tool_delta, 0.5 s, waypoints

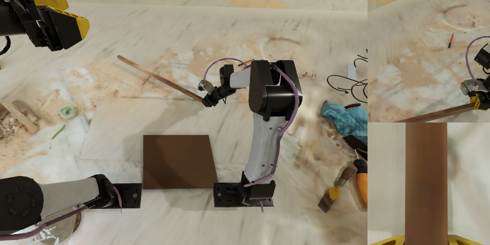R 134 656 448, -47 86 20, 51 9 86, 19. L -226 179 334, 70 28 66, 69 -2 -72, 94. Camera 708, 3 90 44, 100 -3 0

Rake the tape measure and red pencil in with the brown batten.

R415592412467508538481 L500500500
